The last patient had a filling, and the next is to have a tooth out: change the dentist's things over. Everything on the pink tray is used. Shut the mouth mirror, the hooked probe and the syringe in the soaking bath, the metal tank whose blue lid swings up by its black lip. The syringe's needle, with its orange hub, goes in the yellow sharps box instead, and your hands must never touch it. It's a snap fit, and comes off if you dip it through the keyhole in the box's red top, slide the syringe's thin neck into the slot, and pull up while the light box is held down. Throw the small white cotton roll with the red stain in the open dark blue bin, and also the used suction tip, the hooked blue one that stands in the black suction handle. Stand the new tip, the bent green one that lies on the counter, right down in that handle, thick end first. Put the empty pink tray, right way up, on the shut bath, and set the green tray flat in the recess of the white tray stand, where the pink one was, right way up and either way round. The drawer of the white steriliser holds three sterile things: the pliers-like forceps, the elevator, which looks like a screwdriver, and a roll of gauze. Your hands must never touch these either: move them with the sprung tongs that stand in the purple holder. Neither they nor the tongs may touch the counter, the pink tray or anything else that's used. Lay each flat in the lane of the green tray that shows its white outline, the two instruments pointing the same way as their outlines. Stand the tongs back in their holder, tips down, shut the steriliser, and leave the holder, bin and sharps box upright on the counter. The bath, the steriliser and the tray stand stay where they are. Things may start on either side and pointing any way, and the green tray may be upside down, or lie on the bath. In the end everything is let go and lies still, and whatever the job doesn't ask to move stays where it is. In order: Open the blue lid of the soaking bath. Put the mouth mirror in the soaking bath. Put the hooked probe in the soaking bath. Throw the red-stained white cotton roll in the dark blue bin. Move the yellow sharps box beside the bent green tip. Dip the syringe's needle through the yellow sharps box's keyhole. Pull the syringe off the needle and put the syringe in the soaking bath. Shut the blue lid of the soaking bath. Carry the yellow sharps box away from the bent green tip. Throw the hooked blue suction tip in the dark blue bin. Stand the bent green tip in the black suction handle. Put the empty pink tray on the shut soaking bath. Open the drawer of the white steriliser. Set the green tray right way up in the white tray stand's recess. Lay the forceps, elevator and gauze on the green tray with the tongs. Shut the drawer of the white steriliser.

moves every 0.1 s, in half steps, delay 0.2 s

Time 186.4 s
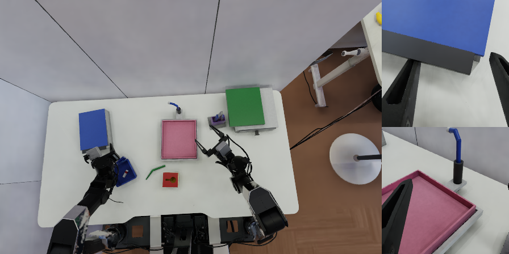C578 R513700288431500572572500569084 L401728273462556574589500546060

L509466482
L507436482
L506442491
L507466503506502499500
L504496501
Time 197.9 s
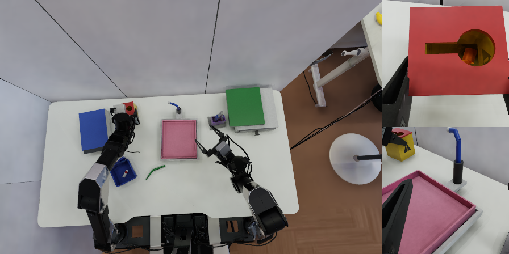C578 R513700288431500572572500569084 L425728318485560578598501518066

L496510499498500500523
L498510498498500498520
L498508498
L496508499
L496506499
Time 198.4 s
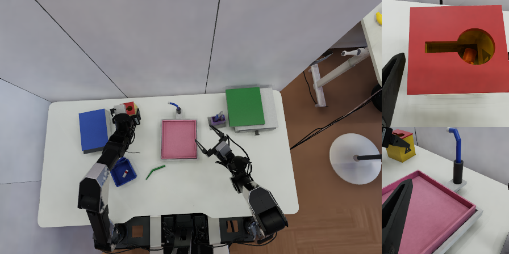C578 R513700288431500572572500569084 L425728319485560579598500518088

L498504498
hold
hold
hold
hold
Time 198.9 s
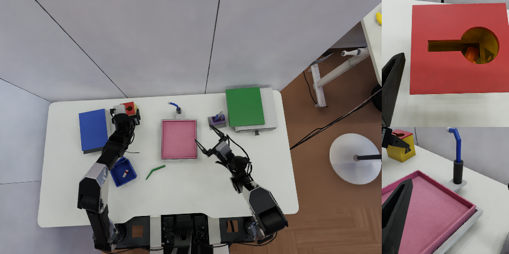C578 R513700288431500572572500569084 L425728318486560579598500518088

L502472500
L506444499
L521428502506508499494
L537424501512516498494
L558446495514526497485
L574462491516532497488
L579474488516534497486
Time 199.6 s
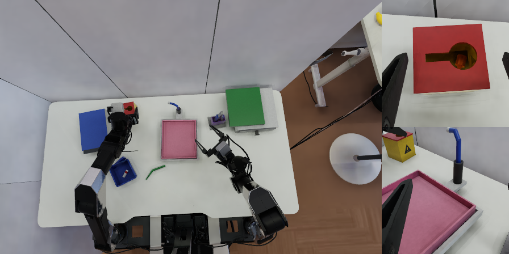C578 R513700288431500572572500569084 L430716318493557582600499509078

L579480486513534495491
L578482484513534495486
L577480487514534497489
L579484486514534497489
L579488486513534495494
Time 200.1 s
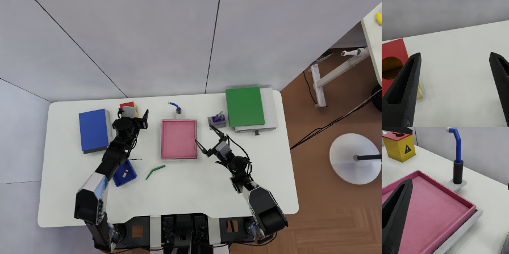C578 R513700288431500572572500569084 L448711316520547586598496479055

L578494484513534495493
L577494487513534495495
L549498492508520498500
L544504493506516499500
L547504493508520498500
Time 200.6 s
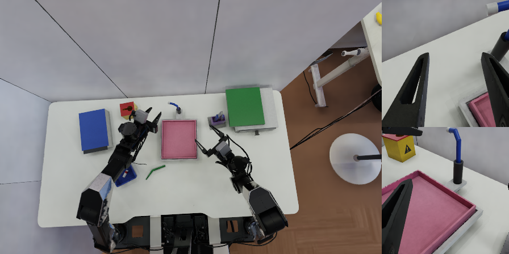C578 R513700288431500572572500569084 L464708313544536582589496454046

L553502489510522498500
L533506493504512499500
L527504495504510499500
L527500495504512499500
L529500494506512499500
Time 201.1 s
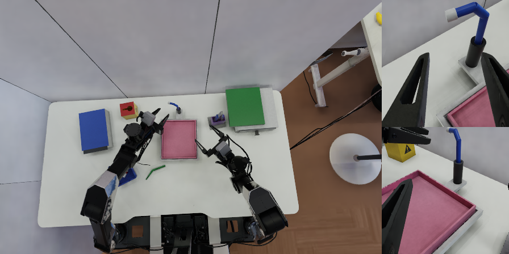C578 R513700288431500572572500569084 L472708312554531578582498443046

L526502495504510499500
L524500495504508499500
L522500498504508499500
L522498498504508499500
L522498498504508499500
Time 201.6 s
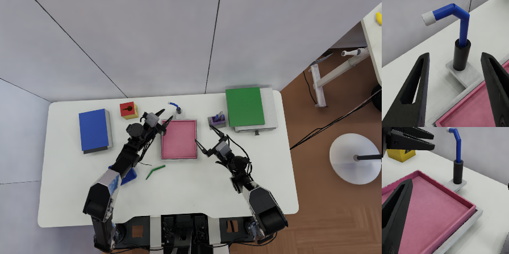C578 R513700288431500572572500569084 L476709311560529574578499437046

L516496497504506499500
L510496498
L506496499
L506496499
L506496499
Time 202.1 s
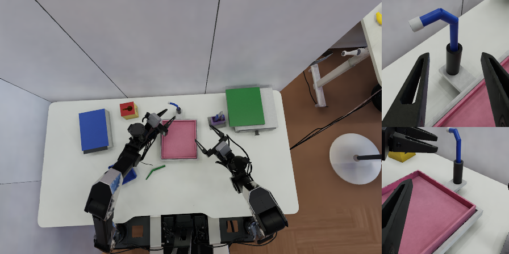C578 R513700288431500572572500569084 L478709310563527573576500435046

L506498499
L504498499
hold
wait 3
L513514516500494498485
L527526531500486498485
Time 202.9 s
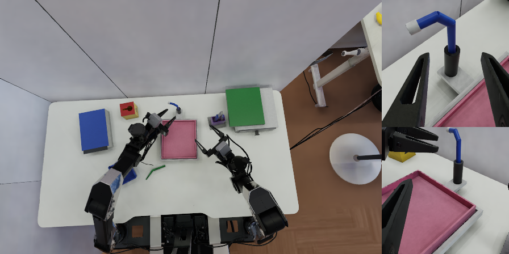C578 R513700288431500572572500569084 L479709310563527573575500434046

L534534536498488500489
L533530532496492501500
L525514532
L522502530
L512498518500500500471
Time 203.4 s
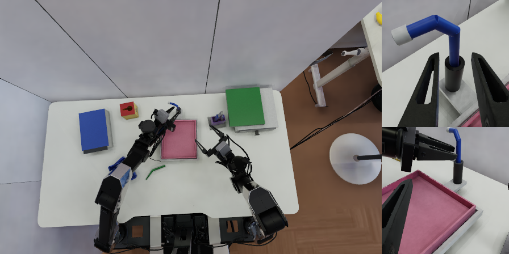C578 R513700288431500572572500569084 L486715318558528577580499440029

L504496507502498500471
L498500502500498500485
L498502500500500500493
L498502500500500500493
L498502500498498500493
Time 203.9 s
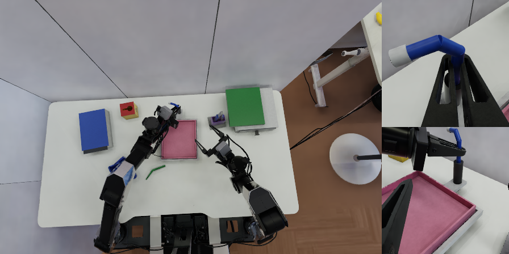C578 R513700288431500572572500569084 L487714320557527577580500440008

L498484500
L498466500
L500448500
L500432500
L500446500
L500470500
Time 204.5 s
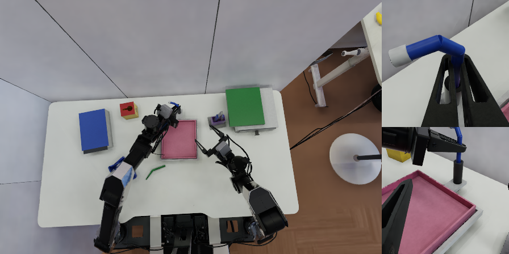C578 R513700288431500572572500569084 L487709320557530577580499441008

L500494500
L500506500
hold
hold
hold
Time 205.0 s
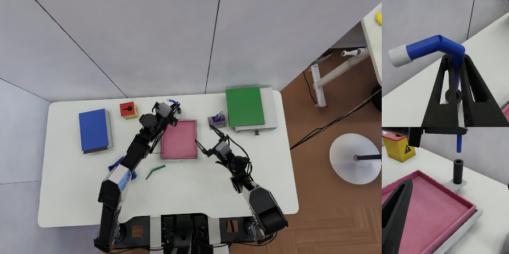C578 R513700288431500572572500569084 L487704320557528577581500441008

L481504477494492501493
L460508455486486503493
L451510438482484504493
L468492462492490502493
L467500460490488502493
L460512451484484503493
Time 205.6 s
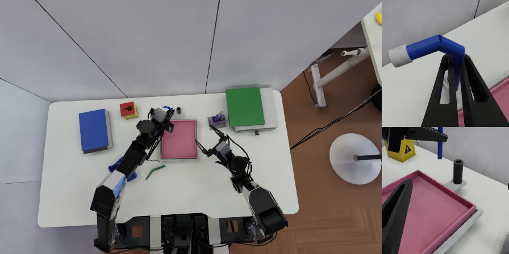C578 R513700288431500572572500569084 L480705312549536580586496449008

L451520438480482504493
L469502459490490502493
L467500460490490502493
L458508451484484503493
L449518439481482506493
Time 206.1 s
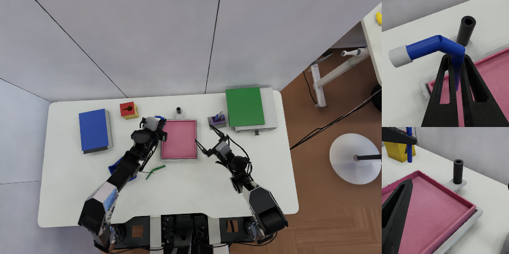C578 R513700288431500572572500569084 L471707303538544581592492461008

L469504459491490504493
L469500459490490502493
L460508451484484503493
L449516439481482506493
L470502461490490502493
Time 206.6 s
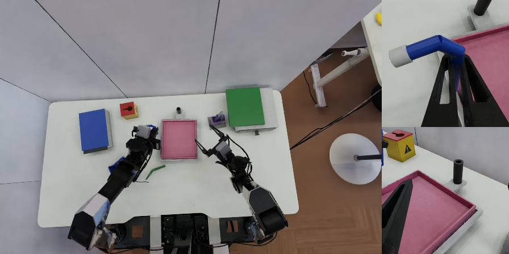C578 R513700288431500572572500569084 L461711291525557578596491475008

L468502462490490502493
L456508454486484503493
L444516442481482506493
L462504463490488502493
L464502462490488502493
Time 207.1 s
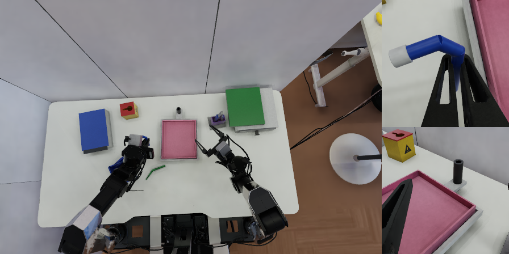C578 R513700288431500572572500569084 L451713279514567573599492489008

L454508452484482503493
L445514440481480506493
L464502464490488502493
L464504462490488502493
L454508452486484503493
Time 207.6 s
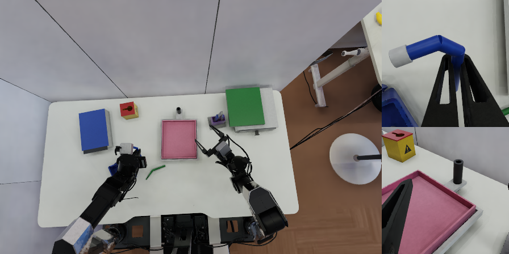C578 R513700288431500572572500569084 L442714269504575566600493501008

L443514440481480506493
L462504465490488502493
L464506464490488502493
L456512452484484503493
L448514441480482504493
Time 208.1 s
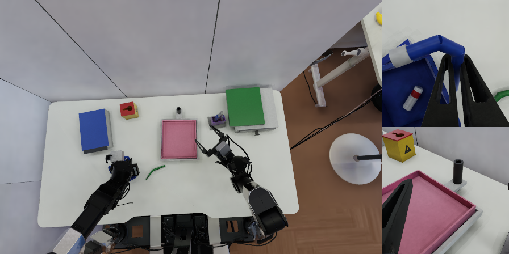C578 R513700288431500572572500569084 L434716259495581558599496514008

L462526461488486502493
L477540478495492503493
L485542487496494503493
L490538492
L493532497
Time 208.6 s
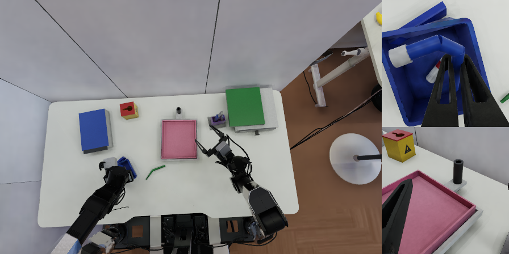C578 R513700288431500572572500569084 L426723250488586550597500523008

L496528499
L495524497
L496518499
L496518499
L496518499
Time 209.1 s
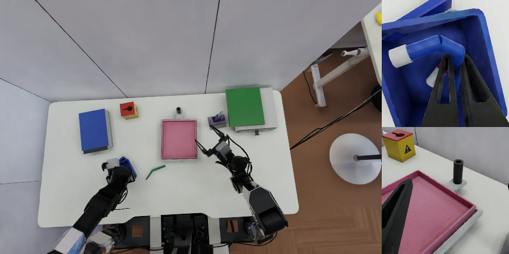C578 R513700288431500572572500569084 L426728250488586550597500524008

L495520497
L496512499498500500517
L496506499498500500517
L498502500500500498513
hold
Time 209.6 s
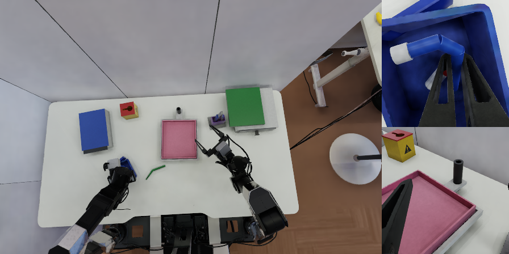C578 R513700288431500572572500569084 L426731250488586549597500524023

hold
hold
hold
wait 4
L500470498
L502440498
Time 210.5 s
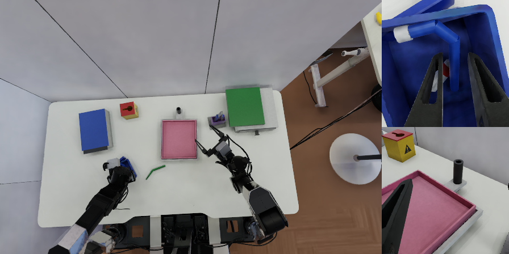C578 R513700288431500572572500569084 L425731250488587548597500524024

L513436504501488496500
L520448508503478493500
L527474505496474493505
L531488504494470491505
L533494504494468489505
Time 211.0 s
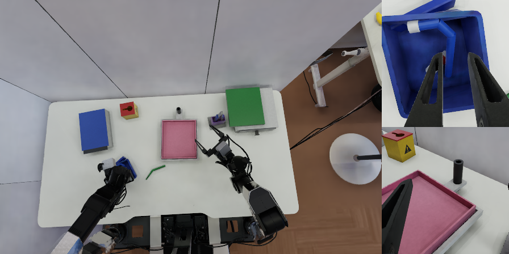C578 R513700288431500572572500569084 L428721249485588544591495541026

L533494504494468489500
L533494504494466491500
L533494504494466491500
L533496504494468491505
L533498504496468489505
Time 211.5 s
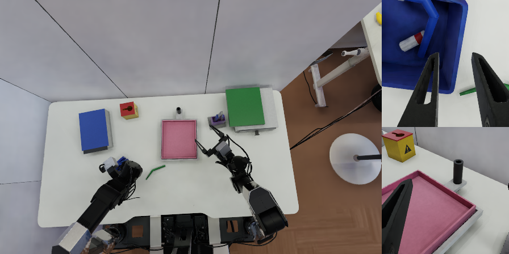C578 R513700288431500572572500569084 L434720249481592534574490566030

L535500501496466489506
L535500501494466489500
L535500501494468489500
L533502504494468489500
L533502502494466489500
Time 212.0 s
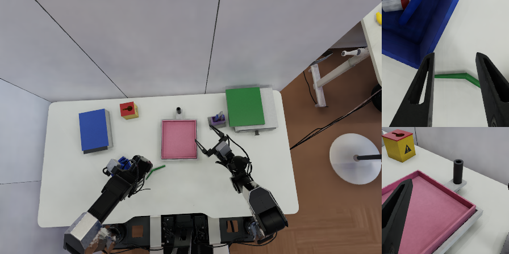C578 R513700288431500572572500569084 L441720249481595524548488587037

L533504504494466489500
L535506501494468489500
L535506501496466489500
L533506502496466489500
L533508502494466489500
